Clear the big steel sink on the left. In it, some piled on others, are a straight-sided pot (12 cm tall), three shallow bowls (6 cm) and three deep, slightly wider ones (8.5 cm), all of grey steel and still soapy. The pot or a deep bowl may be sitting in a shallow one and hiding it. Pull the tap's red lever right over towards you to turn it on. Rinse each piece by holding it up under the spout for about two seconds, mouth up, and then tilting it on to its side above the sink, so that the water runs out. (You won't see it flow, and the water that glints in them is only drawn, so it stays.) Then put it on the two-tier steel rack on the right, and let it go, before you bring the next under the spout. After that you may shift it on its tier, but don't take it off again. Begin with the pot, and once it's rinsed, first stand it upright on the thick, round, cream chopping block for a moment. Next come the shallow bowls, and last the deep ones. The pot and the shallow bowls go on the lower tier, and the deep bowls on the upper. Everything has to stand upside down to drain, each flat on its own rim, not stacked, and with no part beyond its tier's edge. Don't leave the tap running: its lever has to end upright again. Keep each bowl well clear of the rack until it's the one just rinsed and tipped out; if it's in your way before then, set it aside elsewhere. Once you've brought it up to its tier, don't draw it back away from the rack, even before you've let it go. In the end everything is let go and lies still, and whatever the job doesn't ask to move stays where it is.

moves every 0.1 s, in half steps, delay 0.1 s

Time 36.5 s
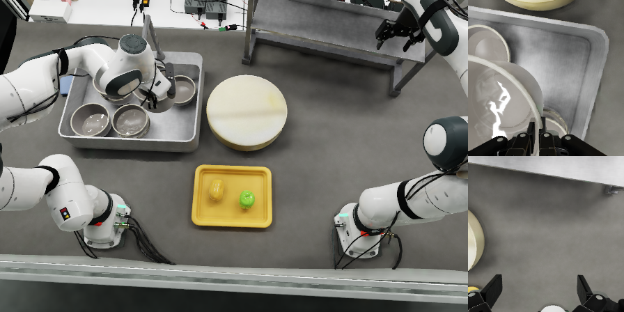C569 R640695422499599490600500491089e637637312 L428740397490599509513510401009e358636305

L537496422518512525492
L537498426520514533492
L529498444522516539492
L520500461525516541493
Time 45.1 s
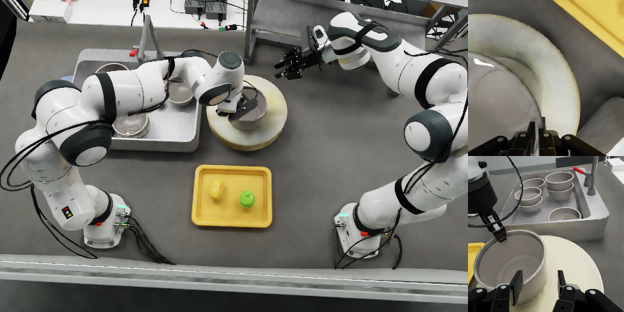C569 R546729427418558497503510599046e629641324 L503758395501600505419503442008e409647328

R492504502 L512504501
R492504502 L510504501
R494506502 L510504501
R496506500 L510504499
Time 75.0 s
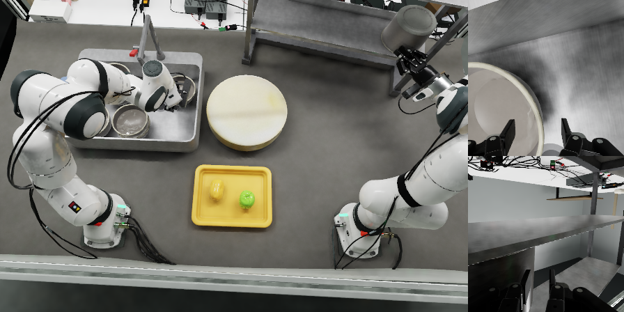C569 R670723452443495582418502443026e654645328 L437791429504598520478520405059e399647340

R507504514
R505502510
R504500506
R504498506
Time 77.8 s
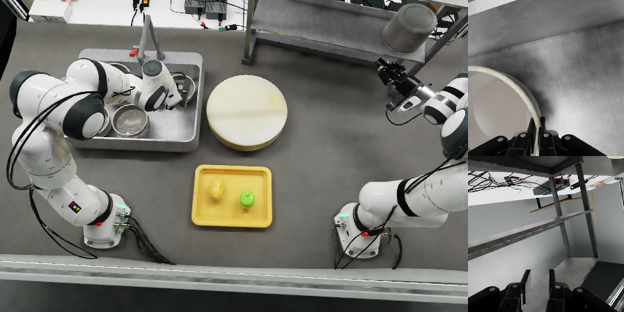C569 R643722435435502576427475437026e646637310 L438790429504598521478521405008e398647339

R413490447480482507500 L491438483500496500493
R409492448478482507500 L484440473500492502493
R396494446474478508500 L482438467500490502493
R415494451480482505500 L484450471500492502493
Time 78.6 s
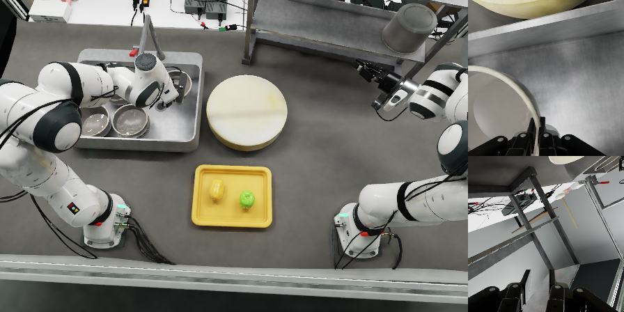C569 R619719431423506564441452435026e642636303 L436775423504598520484521403008e389640328

R417494449480482503500 L477442457500484502493
R415492447478480505500 L473438458502482502493
R406492444474478508500 L469432456502480502493
R425496449480482503500 L474442466502484502493
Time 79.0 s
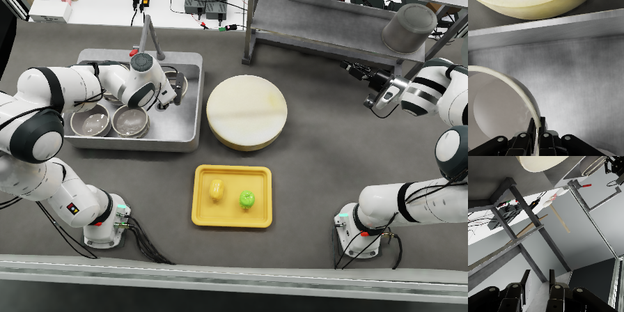C569 R607718429418508557450441436026e640636302 L434768417502598520491520402008e382637320

R423496449480482503500 L470438470502484502493
R421494451478480505500 L466434474502482502493
R411492449476478507500 L462428476502480502493
R429494456482482505500 L469438484504484502493
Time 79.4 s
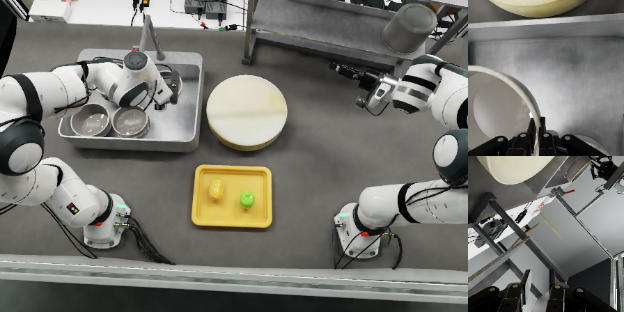C569 R595717426414508550458432440026e639635301 L431760412500598519498519402008e375635313

R425490459482482505500 L467438490504484502493
R424488463480482507500 L464438494504482502493
R412486463477480509500 L458434499504480504493
R430488468482484507500 L462444502504484504493
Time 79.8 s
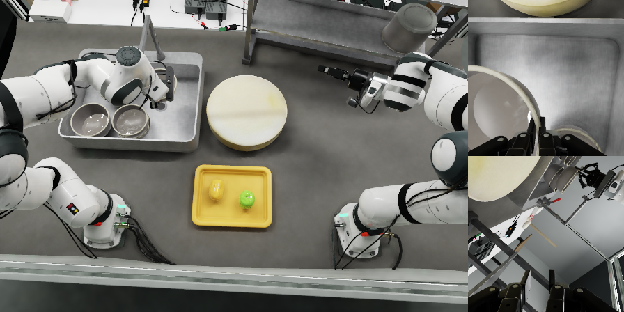C569 R583716423410509542467423445026e638635302 L428752409500598519505519402008e368634307

R426490471482484507500 L462442506504484504493
R424492475481484509500 L464442508504484504493
R412492475477482513500 L461438512504482506493
R429494480483486511500 L469446514506484506493
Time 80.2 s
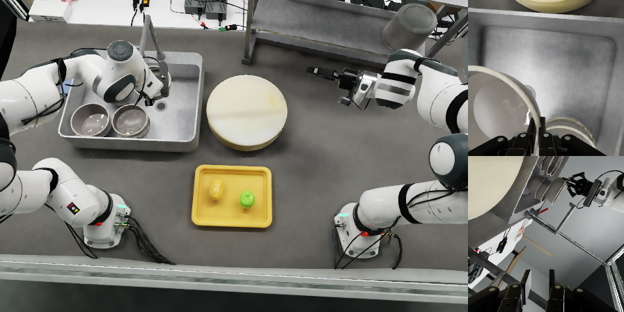C569 R571714419406508534475416451026e636635302 L424746408499598518510518402008e364635302

R425496483483484511500 L475456518506488506493
R423496483481484513500 L483470517506492506493
R413492481477482515500 L485478517504494506493
R431494484483484513500 L487482517504494506493
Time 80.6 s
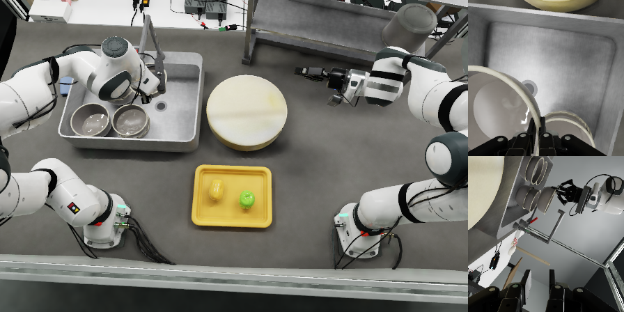C569 R560713417404506527483410459026e635636305 L422742408499598519514519403008e362635299

R427494484483484513500 L487482517504494506493
R423494485481484515500 L487482517504494506493
R413492481477482517500 L487482517504494506493
R429494484483484513500 L487482517504494506493
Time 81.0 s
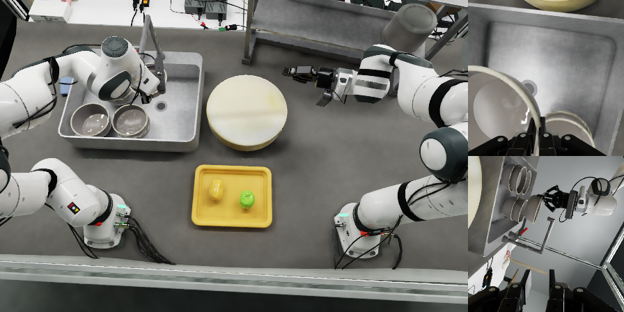C569 R548712415402502519492406468026e633637309 L421742408499598519514519403008e362635299

R427494484481484513500 L491484517504494506493
R425492485479484513500 L495488512
R415488481477482515500 L498494506
R433492484483484513500
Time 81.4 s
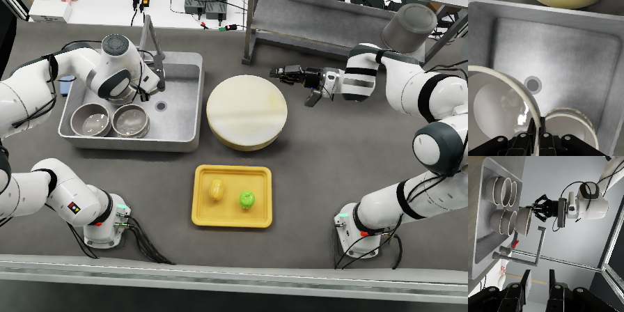C569 R536711413401498512500402478026e630638315 L420740409496598520516521403008e362635299

R429492484483484513500
R425492487481484515500
R415490483477482517500
R431492486483486513500
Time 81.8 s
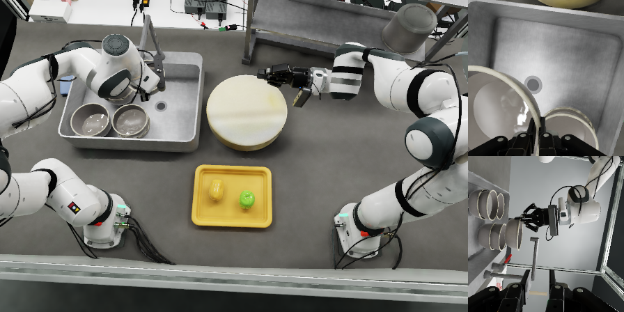C569 R525710411400492506507401489026e627640320 L420740409496598521516521404008e362635299

R429494486483484513500
R427490486481484515500
R417488485477482517500
R433490488483486513500
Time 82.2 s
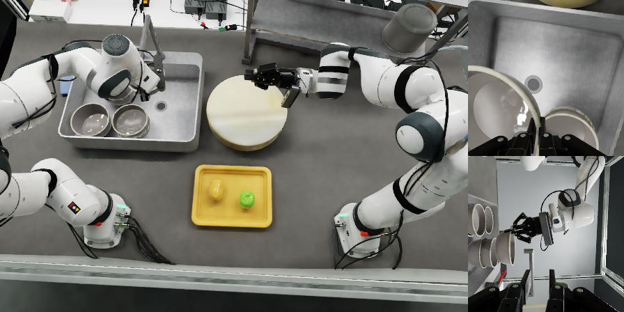C569 R513709409401486500514401500026e624643326 L420740409496598521516521404008e362635299

R429492488481484513500
R427490486481484515500
R417486485477482517500
R433490488483486515500
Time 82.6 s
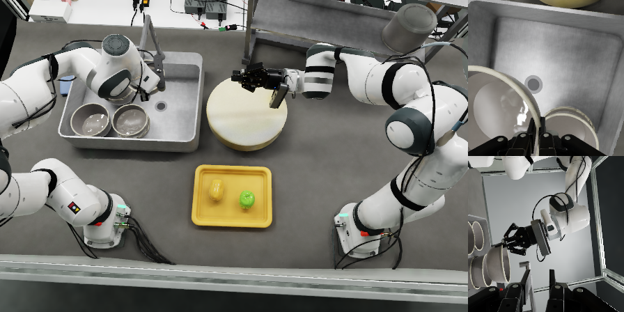C569 R502708407402480495520403512026e620647332 L420740409496598521516521404008e362635299

R435492490483486513500
R443492491485486513500
R447490493485488513500
R460490494489490511500
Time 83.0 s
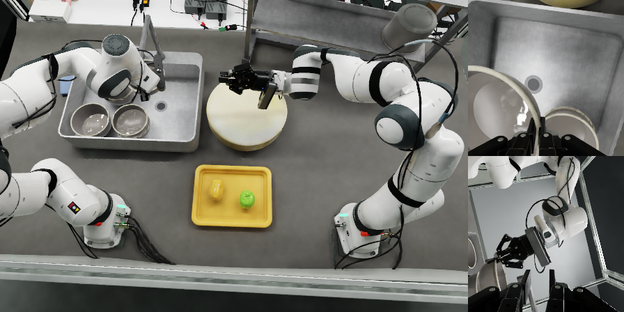C569 R491707405404474491524406523026e616651337 L420740409496598521516521404008e362635299

R466492494491490511500
R472490494493492508500
R476490494495492508500
R478490493496494506500
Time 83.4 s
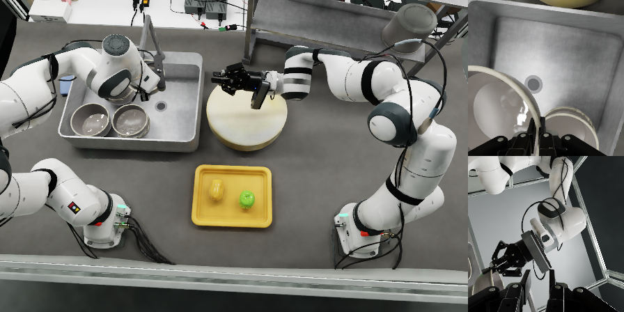C569 R485707405405470489526408530026e613654340 L420740410496598521516521404008e362635299

R482492493496494506500
R482492493496494506500
R484492493496494506500
R486494493496494506500
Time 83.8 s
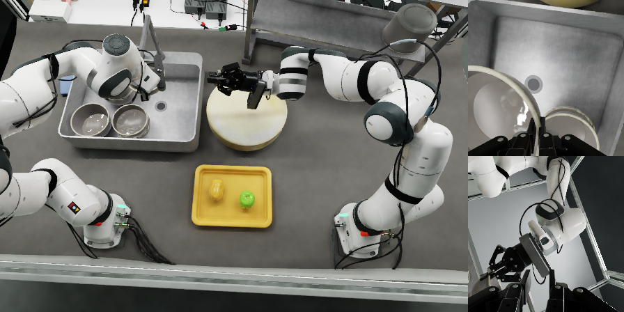C569 R482706404406468488527409533026e611656342 L420740410495598521516521404008e362635299

R490494495498496506500
R496494496498496504500
R500494496
R504494496
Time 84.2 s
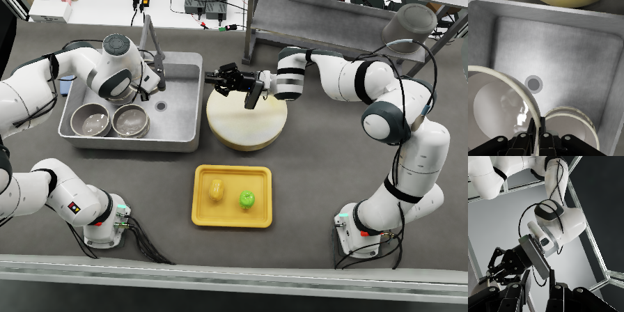C569 R480706404407466487528410535026e611657343 L420740410495598521516521404008e362635299

R504494494
R504494494
R504494494
R504494494
R504496496
R504498496
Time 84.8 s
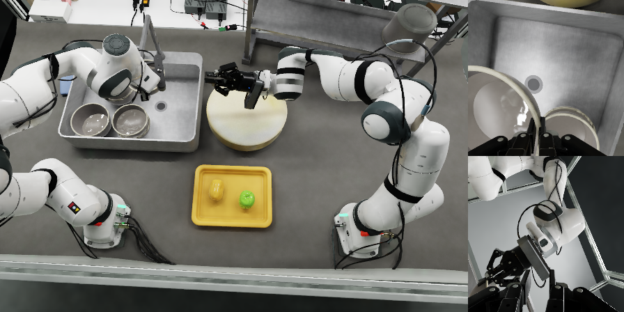C569 R480706404407466487528411535026e611657343 L420740410495598521516521404008e362635299

hold
hold
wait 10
R500502496
R500502496502500500534 L515510477505506510493
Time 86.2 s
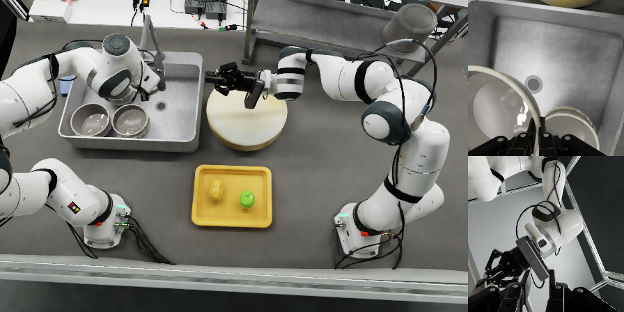C569 R480705404407465487529411535026e611657343 L420740410495598521516521404008e363635299

R500502496502500500534 L529522454509512521493
R500502496502500500533 L533526446509512523493
R500502496502500500521 L538532434512514529493
R500502496502500500508 L536532434514516535493
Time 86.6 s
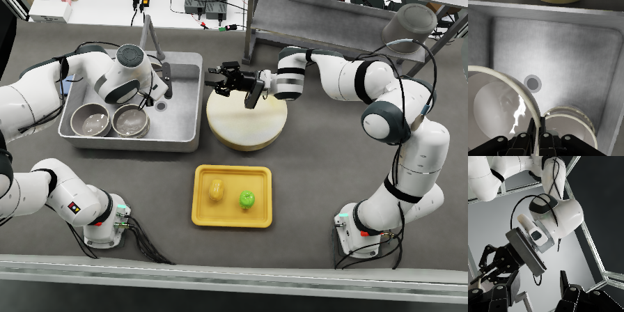C569 R480705404407465487529411535056e611657343 L424742405488596526509527404008e364635298

L530528440519518541493
L531524446521518543493
L527516458521516543493
L522510469523514543493
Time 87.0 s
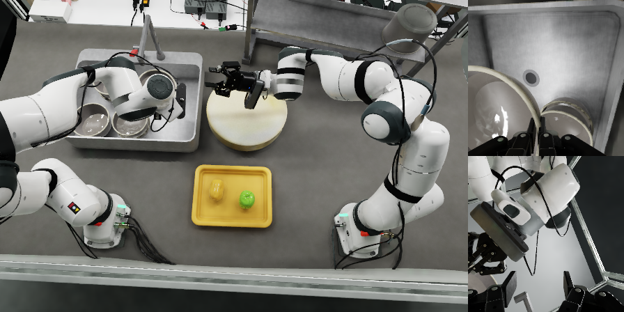C569 R480705404407465487529411535060e611657343 L429744397471588537495538407008e368635297

L517502483523514543493
L516494493523514543493
L514488499523512543493
L514486501523512545493
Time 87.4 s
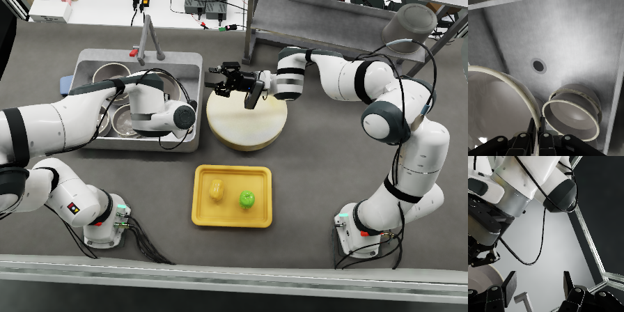C569 R480705403407465486529411534060e611657343 L431744393456574551479547414008e374634299

L512482503523512545493
L512480505523512545493
L508476507525512545493
L507472510525512545493
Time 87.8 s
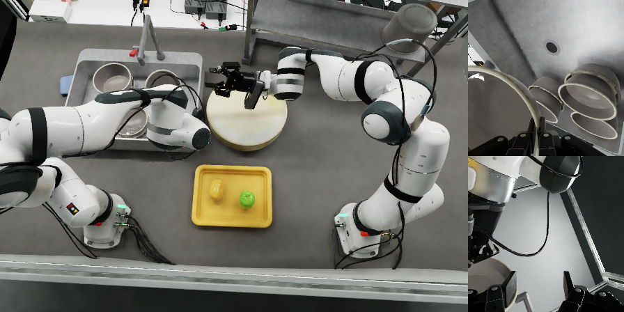C569 R480706403407465487529411534060e611657343 L432739394445555563463552423008e381635303

L503468512525512545493
L501466512523512545493
L499464512523512545493
L499464512523512547493
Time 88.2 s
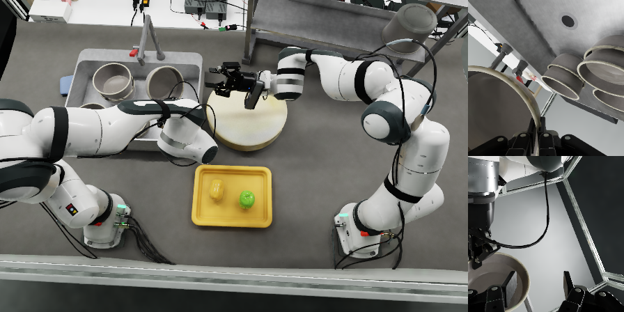C569 R480706403407465487529411534060e611657343 L432733396440532573446552433008e388636307

L499464512525512547493
L499464512525512547493
L497466510525512547493
L495466510525512547493
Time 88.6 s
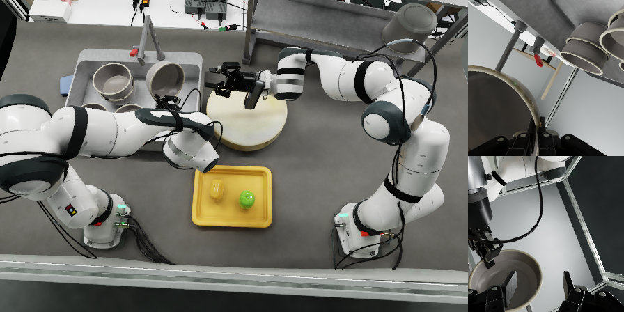C569 R480706403407465487529411534060e611657343 L432726398440508580432547444008e394637311

L493466508523512549493
L490464507523512549493
R472490502 L490478503514508537493
R444480503 L490490497508504526493
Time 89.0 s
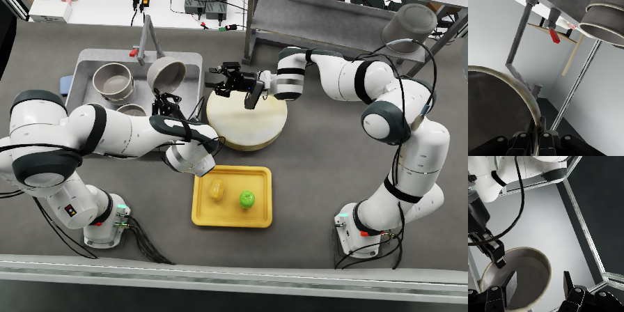C569 R480706403407465486529411534060e610657343 L432719401445485582420539454008e399639315

R440478506 L492496497501502518493
R419476515 L494496494499502512493
R405476522 L492496495499500512493
R419484525 L492498495499500510493
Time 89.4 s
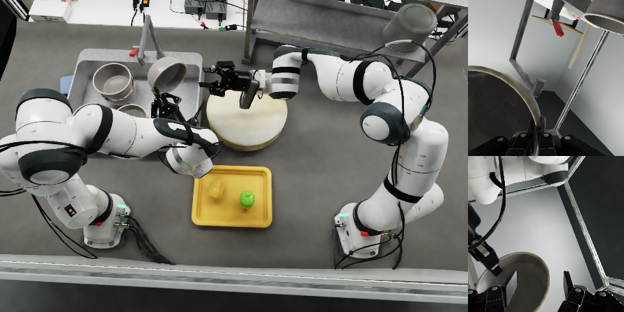C569 R474702401408465485529410533060e609658343 L432719401447480582418537456008e401640316

R416484529494502500500 L490498495497500510493
R420484533492502500500 L492500497497500510493
R432486534490504501500 L490500497497500510493
R434486534490504499500 L490500497497500510493
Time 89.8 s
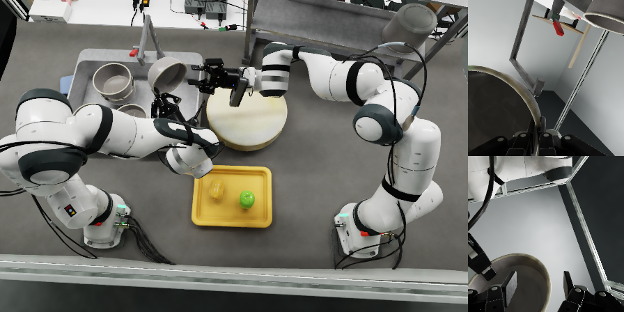C569 R465699402408465484529409531060e605661344 L432719401447480582418537456008e401640316

R438488532490504499500 L490500497497500510493
R442486532490504499500 L490500497497500510493
R448488529490502499500 L490500497497500510493
R454490527490502499500 L492498497499500510493
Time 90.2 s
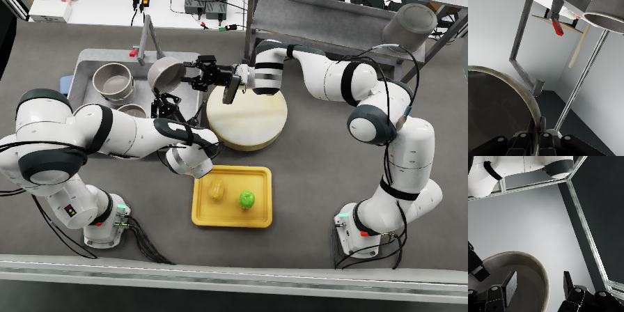C569 R459697403408465484529409531060e602664346 L432719401447479582418536456008e401640316

R458494527490502499500 L494498496498500506493
R459496525492502498500 L496496496
R459496523492502498500 L498496498
R457494521492502498500 L498494498
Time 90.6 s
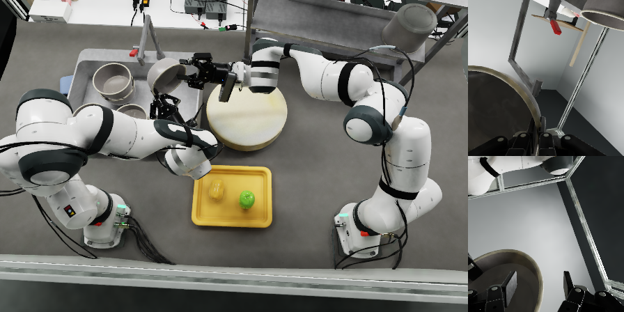C569 R456696405408465484529409531060e600666346 L431719400448479583416533456008e401640316

R459496521492502498500 L498494500
R465498518490502499500 L498494500
R471500516490502499500 L498494500
R475500516490502499500 L498494500
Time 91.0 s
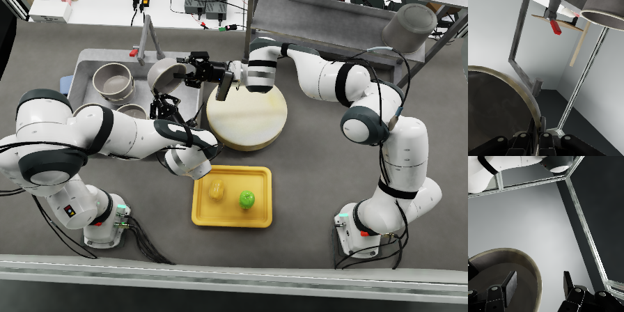C569 R453696406408465484529410531060e599667347 L431719400448479583416533456008e401640316

R477500515492502497500 L498494498
R477498515492502497500 L498494498
R479498513492502498500 L498494498
R479498513492500498500 L498496498
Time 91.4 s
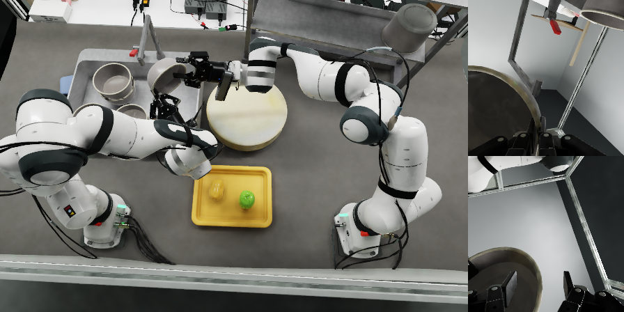C569 R453696406408465485530410531060e599668347 L431719400448479583416532456008e401640316

R479500511490500499500 L498496498
R479500511490500499500 L498496500
R479500511492500498500 L498496500
R479500511492500498500 L498496500
R479500511492500498500 L498496498
R479500511492500498500 L498496498
R479500511492500498500 L498496498
R479500511492500498500 L498496498
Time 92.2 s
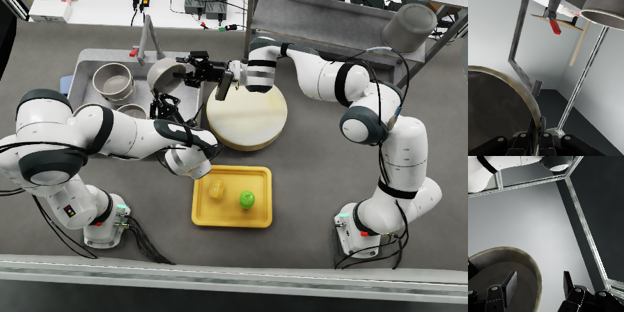C569 R453696406408465485529410531060e598668347 L431719400448478583416532456008e401640316

R481500511494502498500 L498496498
R485500509 L498496498
R492500506
R498500506
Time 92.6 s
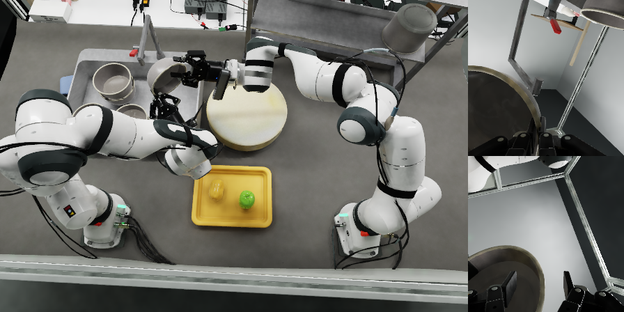C569 R451696407408465485529410533060e597669347 L431719400448478583416533456008e401640316

R500498506
R500498506
R500498506
R500498506
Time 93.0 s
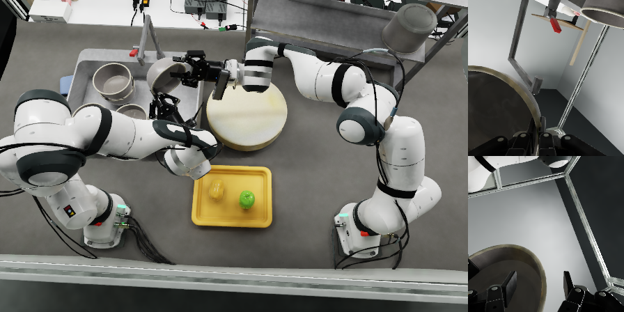C569 R450696407408465485529410533060e597670347 L431718400448478583416532456008e401640315

R500498506
R500498504
R500498504
hold
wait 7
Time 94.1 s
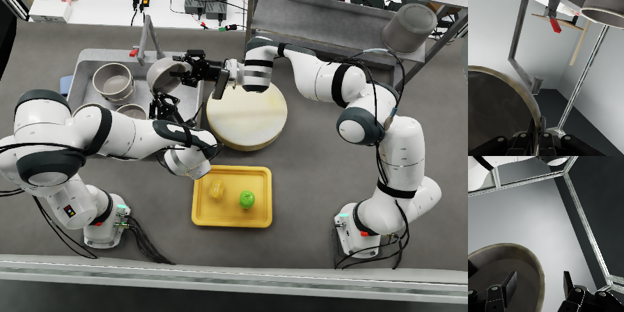C569 R450696408407465486529411534060e597670347 L431718400448478583416532456008e401640315

hold
hold
hold
R502498498500500498460
R502498498500500498460
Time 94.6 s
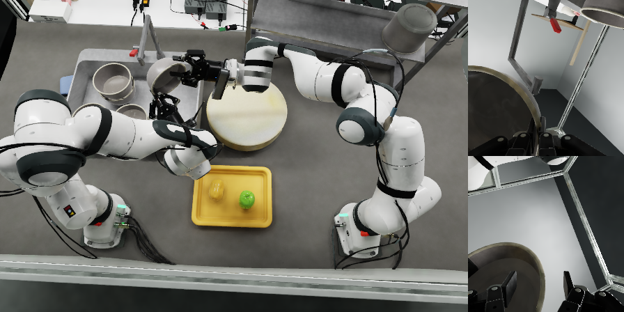C569 R450696408407465487529411534060e597670347 L431718400448478583416532456008e401640315

R502500498500500498460
R502498498500500500460
R502498498500500500473
R502498498500500500481
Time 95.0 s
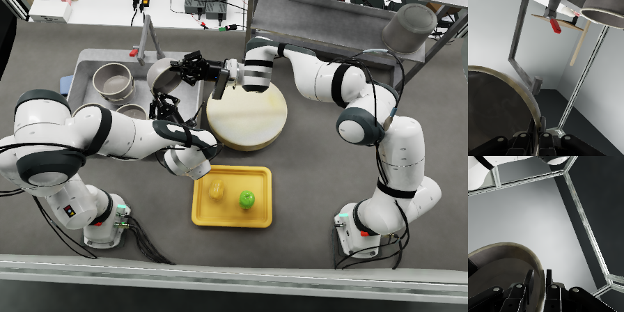C569 R450696408407465487529411534015e597670347 L431718400448478583416532456008e401640315

R504496498500500500490
R504498498500498500490
R504498498500498500490
R504498498
R504498498
R504498498
R504498498
R504498498
R504498498
R504498498
R504498498
R504498498
R504498498
R504498498
R502498498
R502498498
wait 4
L498502500500500500539
